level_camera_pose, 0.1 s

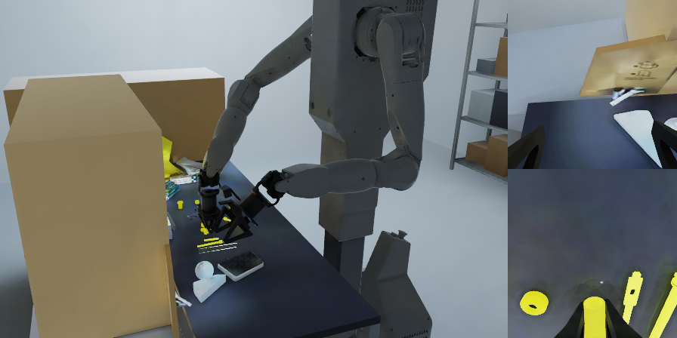R -167 841 1633, 0 100 -1, 41 -1 -91, 16. L -89 645 1224, -72 59 -35, -34 14 93, 89. Base. Camera 869, 0 34 94, 100 0 0
R458710658500600499541499409016 L478661556428559465466514593089 B500500500

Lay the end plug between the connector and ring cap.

R457712660499600500541500409008
